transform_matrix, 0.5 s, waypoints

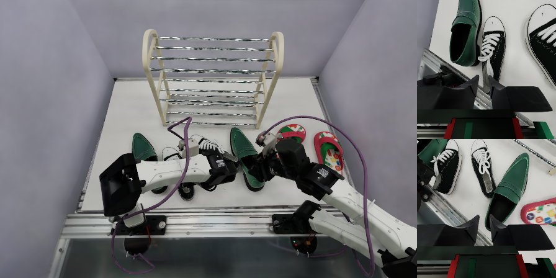R 172 -124 140, 49 59 -64, 63 -75 -20, 29. L 155 138 116, 49 54 -68, 46 -83 -32, 24. Camera -115 41 855, 50 0 -86, -1 -100 0
right matrix: 0.600 0.633 0.489 0.172 0.308 -0.747 0.589 -0.124 0.738 -0.203 -0.643 0.140; gripper: 0.029
left matrix: 0.736 0.465 0.493 0.155 0.161 -0.827 0.539 0.138 0.658 -0.317 -0.683 0.116; gripper: 0.024

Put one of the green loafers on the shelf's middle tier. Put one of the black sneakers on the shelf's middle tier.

right matrix: 0.597 0.636 0.488 0.172 0.308 -0.744 0.593 -0.123 0.741 -0.204 -0.640 0.141; gripper: 0.028
left matrix: 0.757 0.452 0.472 0.146 0.120 -0.806 0.580 0.138 0.642 -0.383 -0.664 0.119; gripper: 0.023
